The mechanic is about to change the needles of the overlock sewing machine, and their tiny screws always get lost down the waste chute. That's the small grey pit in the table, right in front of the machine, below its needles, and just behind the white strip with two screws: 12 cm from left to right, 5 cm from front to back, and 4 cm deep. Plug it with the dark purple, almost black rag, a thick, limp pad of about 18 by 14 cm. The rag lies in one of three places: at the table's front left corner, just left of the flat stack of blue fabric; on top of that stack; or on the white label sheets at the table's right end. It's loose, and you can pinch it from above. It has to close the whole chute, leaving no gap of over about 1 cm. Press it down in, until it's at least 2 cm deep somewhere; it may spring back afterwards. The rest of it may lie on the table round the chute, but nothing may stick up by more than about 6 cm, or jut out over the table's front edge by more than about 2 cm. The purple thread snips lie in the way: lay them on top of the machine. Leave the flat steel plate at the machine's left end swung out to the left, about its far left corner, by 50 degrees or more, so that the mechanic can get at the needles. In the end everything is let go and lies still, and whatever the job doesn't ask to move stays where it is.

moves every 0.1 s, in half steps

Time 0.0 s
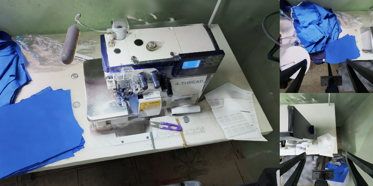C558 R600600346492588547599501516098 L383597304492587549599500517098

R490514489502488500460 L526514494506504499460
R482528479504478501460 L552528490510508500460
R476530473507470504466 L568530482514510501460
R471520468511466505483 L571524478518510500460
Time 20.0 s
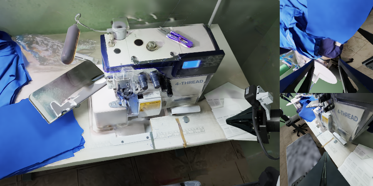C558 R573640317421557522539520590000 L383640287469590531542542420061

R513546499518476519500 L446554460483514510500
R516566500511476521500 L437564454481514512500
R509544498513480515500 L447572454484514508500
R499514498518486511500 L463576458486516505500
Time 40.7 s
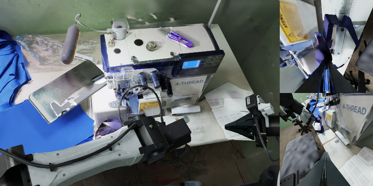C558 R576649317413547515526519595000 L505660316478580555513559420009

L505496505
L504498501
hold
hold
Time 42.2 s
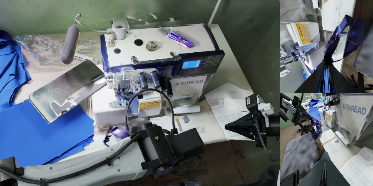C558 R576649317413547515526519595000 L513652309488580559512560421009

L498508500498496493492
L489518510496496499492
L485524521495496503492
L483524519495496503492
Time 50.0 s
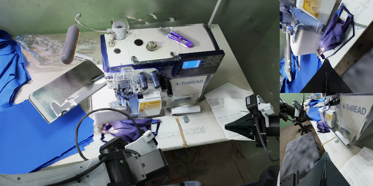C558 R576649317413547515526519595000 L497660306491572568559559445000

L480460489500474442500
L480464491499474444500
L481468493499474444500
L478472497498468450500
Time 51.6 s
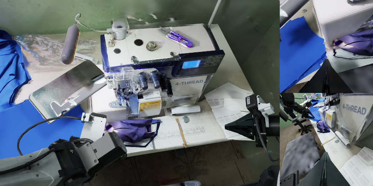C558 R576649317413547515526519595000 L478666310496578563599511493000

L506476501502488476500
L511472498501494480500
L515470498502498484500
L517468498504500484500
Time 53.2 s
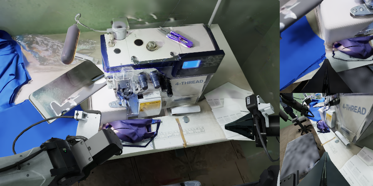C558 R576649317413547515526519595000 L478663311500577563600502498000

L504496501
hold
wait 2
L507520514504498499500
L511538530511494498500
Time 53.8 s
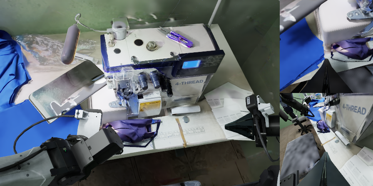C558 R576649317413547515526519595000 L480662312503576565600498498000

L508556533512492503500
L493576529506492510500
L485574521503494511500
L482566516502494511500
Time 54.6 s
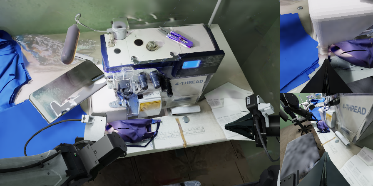C558 R576649317413547515526519595000 L481672314503573568600498498000

L446522485500494508500
L454512487501494504500
L458510488501494504500
L460514488501494506500
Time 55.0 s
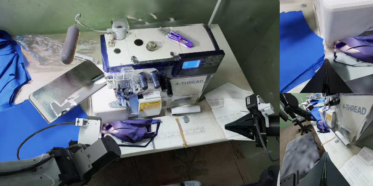C558 R576649317413547515526519595000 L478672312502573568600499498000

L460514486501496506500
L460514486501494504500
L464514489501494504500
L469514492501494504500
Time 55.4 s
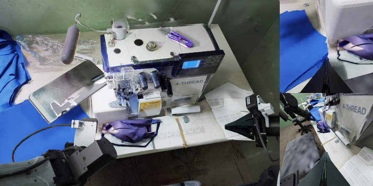C558 R576649317413547515526519595000 L475672311501573568600499499000

L472514495501496504500
L474514496501496504500
L474514496501496504500
L474516496501494506500
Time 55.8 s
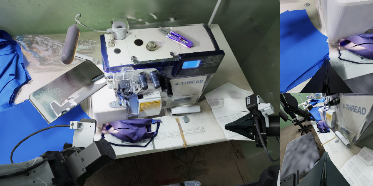C558 R576649317413547515526519595000 L474673311501573568600499499000

L478512497501496504500
L486508499
L490506500
L496502501
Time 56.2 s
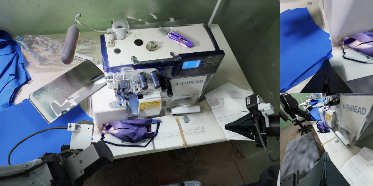C558 R576649317413547515526519595000 L472674310499573569600501500000

hold
hold
L516500504504496501500
L531498508508494500500
L542498521514490501500
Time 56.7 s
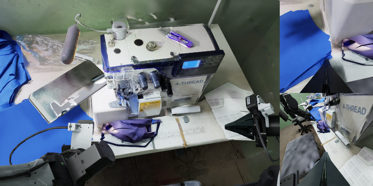C558 R576649317413547515526519595000 L474673311498571571600500503000

L549502528518490502500
L537506536518490502500
L525506539516492502500
L515504539512496503500
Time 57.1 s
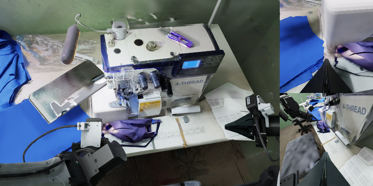C558 R576649317413547515526519595000 L479673315495564577600500507000

L506504536505498503500
L496506526
L487508518
L487510503
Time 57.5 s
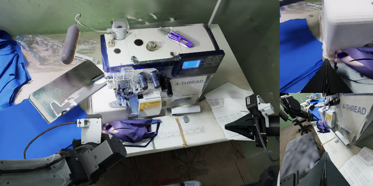C558 R576649317413547515526519595000 L478673318494562578600499508000

L482512489
L480510483
L484502480
L490494481
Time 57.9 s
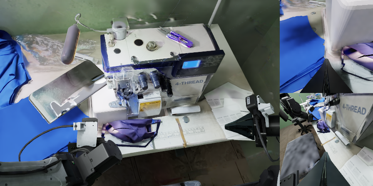C558 R576649317413547515526519595000 L474675316492563577600502509000

L492494482
L496494483
L498494483
L498496483
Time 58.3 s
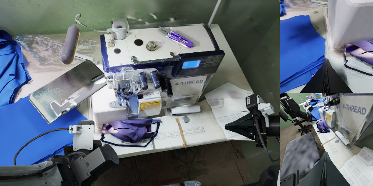C558 R576649317413547515526519595000 L472675314492563577600502509000

L497496481
L499496485
L502496490
L505498495
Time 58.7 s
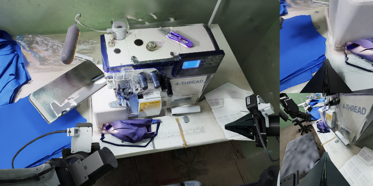C558 R576649317413547515526519595000 L472674312492563577600502509000

L505498495
L505498495
L505498497
hold
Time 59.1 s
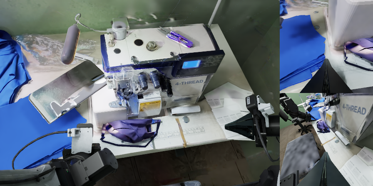C558 R576649317413547515526519595000 L472674312493563577600501508000

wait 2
L496476501498506500500
L491452504494512499500
L474456520488518499500
L464476537484522500500
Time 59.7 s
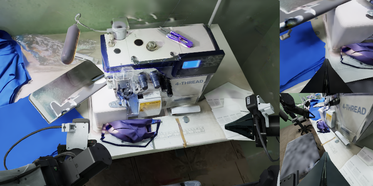C558 R576649317413547515526519595000 L470666313498563577600498504000

L453512542482522506500
L461532534480524507500
L480544516484522506500
L493548504489516503500
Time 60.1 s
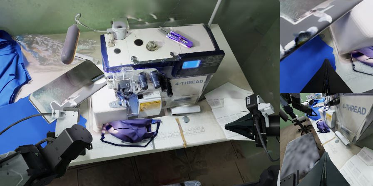C558 R576649317413547515526519595000 L464668319503567574600499498000

L498546491491512504500
L492548484490508506500
L489544477490506506500
L490536473490504506500
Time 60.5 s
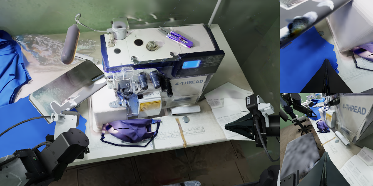C558 R576649317413547515526519595000 L463671317504568573600499495000

L491528471493504504500
L492524465493504502500
L492506465493502502500
L491490469493502502500
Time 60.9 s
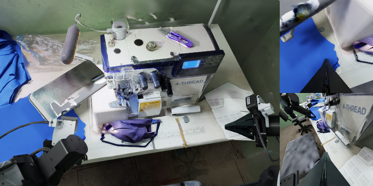C558 R576649317413547515526519595000 L462671312504569572600501494000

L494470476
L498454483
L504464493
L510478502501498494500
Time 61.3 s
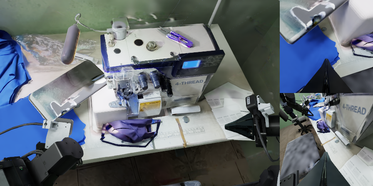C558 R576649317413547515526519595000 L460666309503570571600502493000

L511490507
L511492507
L511492507
L513492507
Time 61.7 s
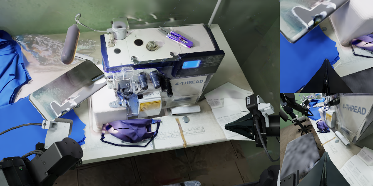C558 R576649317413547515526519595000 L460666309503570571600502494000

L513492507
L509496506
L503500503
hold
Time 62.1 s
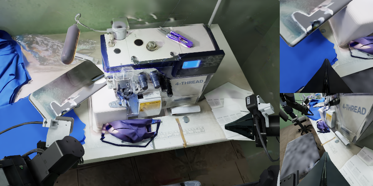C558 R576649317413547515526519595000 L461664309504570572600500494000

hold
L500504500
L500506500
L498506500
L498506500
L498504500
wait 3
L503510521
L508518543
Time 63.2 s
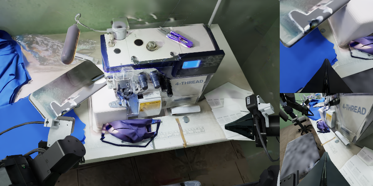C558 R576649317413547515526519595000 L462666311504570572600500494000

L510526550498502500500
L507528545
L504532526
L503534513
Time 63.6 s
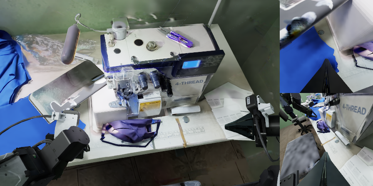C558 R576649317413547515526519595000 L463671317504570572600500494000

L498530501
L490530491
L482528479495502505500
L477528468494502507500
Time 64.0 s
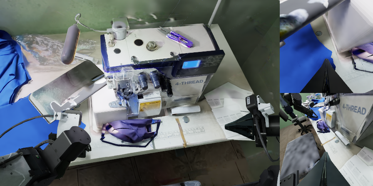C558 R576649317413547515526519595000 L465672318506568573600498494000

L475526461492502506500
L470524456492500506500
L471520450492502506500
L472516448492502506500
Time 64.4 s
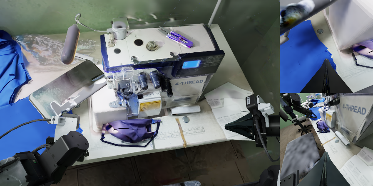C558 R576649317413547515526519595000 L463672315506568573600498494000

L475496453493502504500
L475478459495500505500
L479462466
L486446474
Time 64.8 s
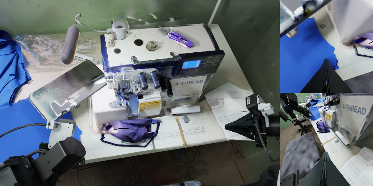C558 R576649317413547515526519595000 L460669309503572569600503493000

L493456486
L499468496506498493500
L500482498
L499484498
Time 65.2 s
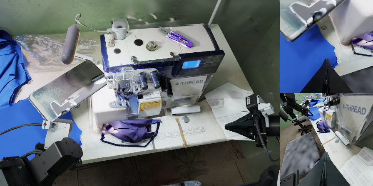C558 R576649317413547515526519595000 L459666308503572570600502493000

L499484498
L500484498
L499488498
L497496497
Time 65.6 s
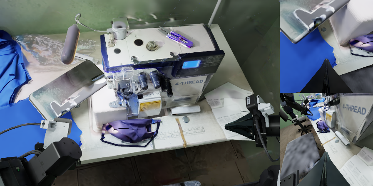C558 R576649317413547515526519595000 L460664308505570571600500493000

L496500499
L497504497
L497504497
L497504497
L497504497
L497504497
L497504497
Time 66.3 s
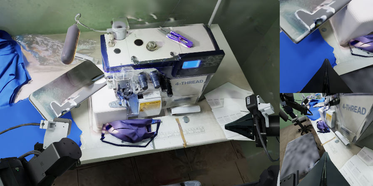C558 R576649317413547515526519595000 L460664308504570571600500494000

L498504500
hold
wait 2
R490498498511492490500 L495482488504516499500
R482496498521486480500 L489464477511532497500
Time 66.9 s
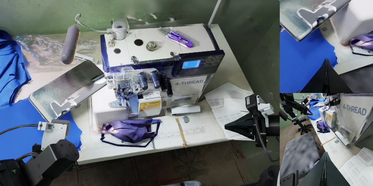C558 R575649317414549515525514596000 L458663306507569572600500491000

R477496494529482472500 L489446469516544496500
R474500489526484469500 L494444466515550499500
R475508486520486468500 L494450466514554503500
R477512484518488467500 L494454468514556501500
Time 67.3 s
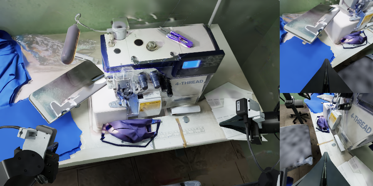C558 R570646317421558517513488598000 L455653301526561575595497469000

R481514487519488465500 L493458469514556501500
R482516489519490465500 L497462470514560501500
R483518492521490464500 L499470471512562501500
R485518492524492463500 L503474470511564498500
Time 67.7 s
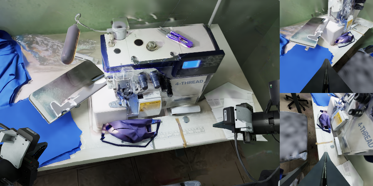C558 R565646316429567520498470595000 L451645298544553573586499449000

R483518494522490462500 L506474468509566498500
R482518498522488460500 L509472465509570496500
R479518503520486460500 L518480469507556496500
R475512510524486461500 L527486474505542495500
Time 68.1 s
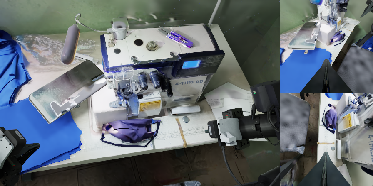C558 R559648312439577519479461590000 L449642296560550563572500431000

R471502518526484461500 L526492480503528497500
R469498519528484460500 L513494489500518498500
R468496523530482462500 L508496494500512498500
R465496524532482463500 L505496497500508498500
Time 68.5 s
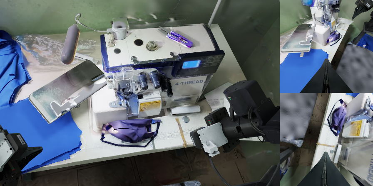C558 R553651311453586518457459581000 L451641294565549558566500425000

R463494524531480464500 L507496498500506498500
R461492523534476463500 L504496501
R461492523533476465500 L501496502
R462494522534474463500 L499494504
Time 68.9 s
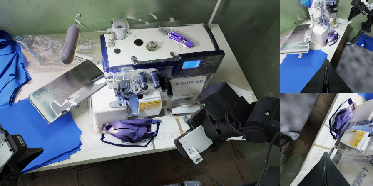C558 R546651312465591523438460567000 L451641293567548556564500423000

R464496520534474463500 L499494504
R462496520534472463500 L501494502
R460498519532470463500 L501494502
R458498521532470463500 L501496502
